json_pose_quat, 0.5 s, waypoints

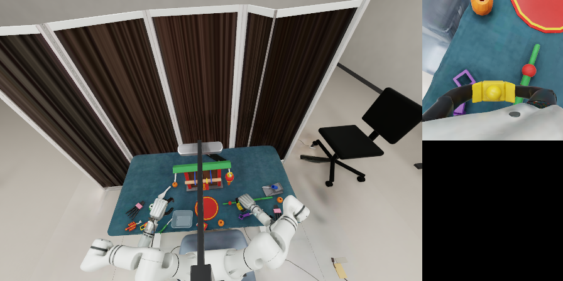R 336 -212 87, -7 38 -92, 92 39 9, 45, tips 1 98 118, -9 133 138, -14 82 80, -29 82 69, -48 84 66. L 313 221 266, 35 -65 -67, 78 -19 59, 31, tips -4 96 113, 14 121 137, 14 82 76, 29 81 63, 47 85 58. Camera -106 -20 1255, 69 -2 -73, -7 -100 -4
{"right": {"position": [0.336, -0.212, 0.087], "rotation": [0.138, -0.534, -0.821, -0.143], "gripper": 0.045, "thumb": [0.001, 0.098, 0.118], "index": [-0.009, 0.133, 0.138], "middle": [-0.014, 0.082, 0.080], "ring": [-0.029, 0.082, 0.069], "little": [-0.048, 0.084, 0.066]}, "left": {"position": [0.313, 0.221, 0.266], "rotation": [0.403, 0.771, 0.492, -0.031], "gripper": 0.031, "thumb": [-0.004, 0.096, 0.113], "index": [0.014, 0.121, 0.137], "middle": [0.014, 0.082, 0.076], "ring": [0.029, 0.081, 0.063], "little": [0.047, 0.085, 0.058]}}

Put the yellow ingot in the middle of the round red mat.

{"right": {"position": [0.371, -0.026, 0.051], "rotation": [0.135, -0.314, -0.937, -0.068], "gripper": 0.000}, "left": {"position": [0.314, 0.221, 0.266], "gripper": 0.037}}
